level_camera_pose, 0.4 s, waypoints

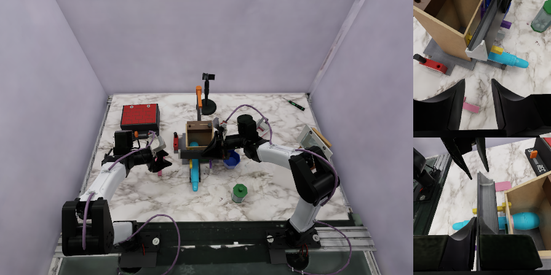R 5 794 460, -98 16 -9, -6 21 98, 3. L -143 813 443, 84 39 37, 40 0 -92, 41. Camera 954, 1 83 56, 100 -2 0
R501698365402516491494521598003 L464703361584539537540500408041

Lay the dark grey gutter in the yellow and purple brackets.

R502698366402515491494518598000 L464703361584539537540500408042
